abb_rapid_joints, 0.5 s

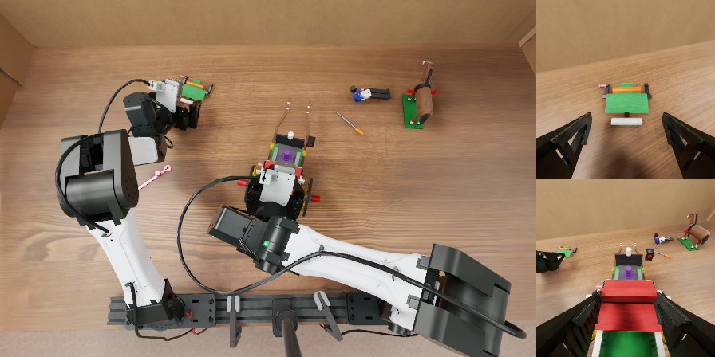R joints 67 97 60 -31 61 68, 273 0 165, 87 -20 -45, -23 -97 -2, 65. L joints 8 132 67 37 26 14, 558 260 40, 85 -32 -42, -35 -94 0, 92. Camera 59 26 791, 32 0 -95, -2 -100 0
T_ROB_R: MoveAbsJ [66.9,96.9,59.6,-31.4,61.2,67.7], vmax, fine, tool0;
T_ROB_R: g_MoveTo 65.0;
T_ROB_L: MoveAbsJ [7.8,132.2,66.7,37.5,26.0,13.7], vmax, fine, tool0;
T_ROB_L: g_MoveTo 91.6;

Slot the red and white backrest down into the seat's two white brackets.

T_ROB_R: MoveAbsJ [66.9,97.9,59.2,-31.1,61.3,67.6], vmax, fine, tool0;
T_ROB_R: g_MoveTo 24.7;
T_ROB_L: g_MoveTo 91.4;
